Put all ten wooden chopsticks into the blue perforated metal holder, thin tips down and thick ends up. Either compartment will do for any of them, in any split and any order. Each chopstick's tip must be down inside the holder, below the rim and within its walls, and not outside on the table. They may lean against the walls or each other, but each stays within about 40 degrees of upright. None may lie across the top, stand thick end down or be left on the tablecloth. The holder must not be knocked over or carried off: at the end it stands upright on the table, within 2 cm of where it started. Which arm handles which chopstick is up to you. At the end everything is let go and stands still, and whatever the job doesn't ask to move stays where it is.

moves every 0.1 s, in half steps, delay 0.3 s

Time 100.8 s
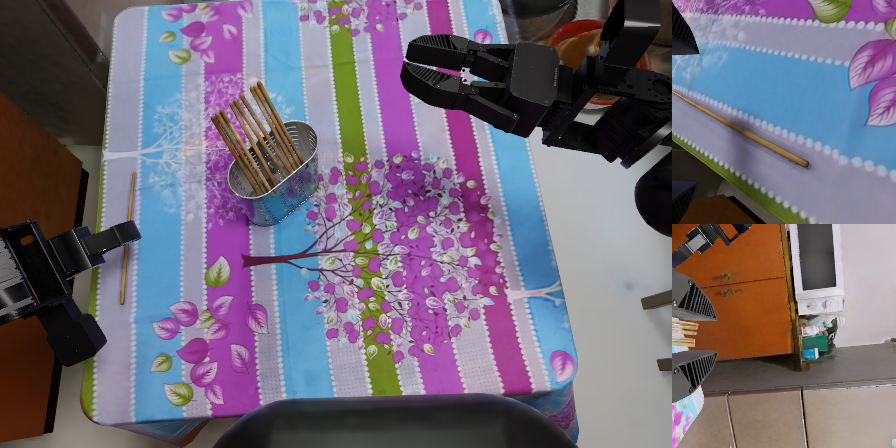C571 R518609334403498526525511596025e618627245 L413681300504592539407517468095e374589211

L496518458484522509500e505480530
L495512474490514506500e503490518
L498506490496506504500e502496508
L500502498
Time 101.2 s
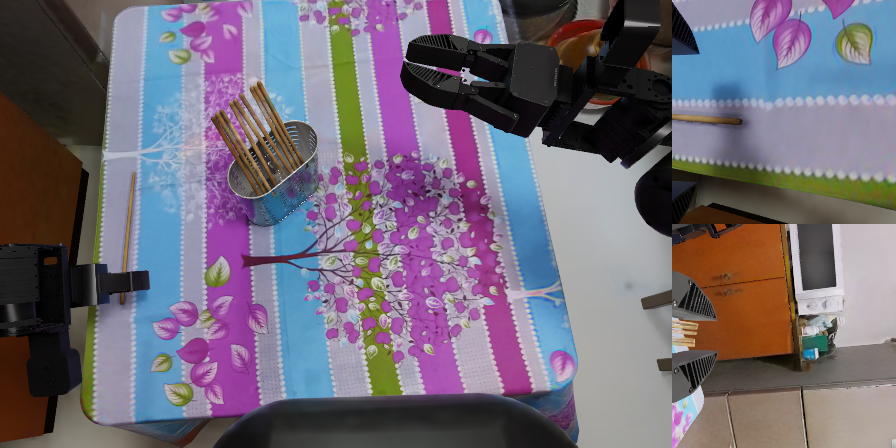C571 R518609334403498526525511596025e618627245 L414687287501598521400502492095e374582219

hold
hold
hold
L500500500500498500460
